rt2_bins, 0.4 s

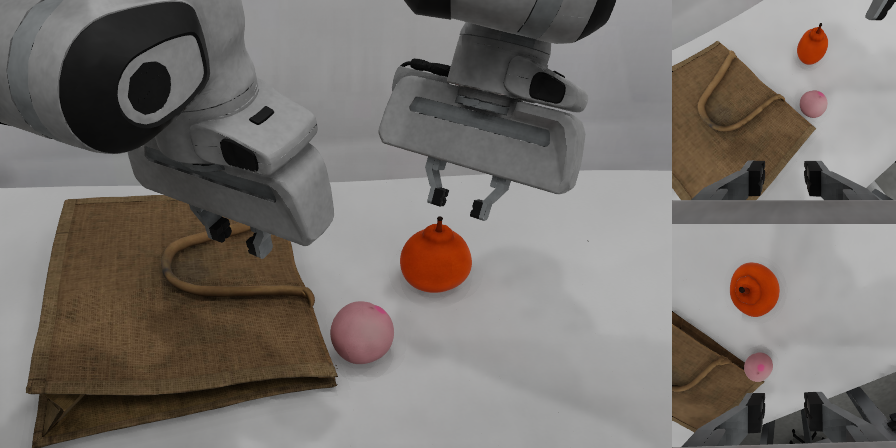R 365 -130 177, -29 25 -92, -57 -82 -4, 33. L 300 87 184, 15 -11 -98, -59 -81 0, 34. Camera -233 24 516, 85 -4 -52, -5 -100 0

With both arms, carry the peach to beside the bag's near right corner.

0 133 154 95 134 143 106 146 124 96 97 126 122 107 143
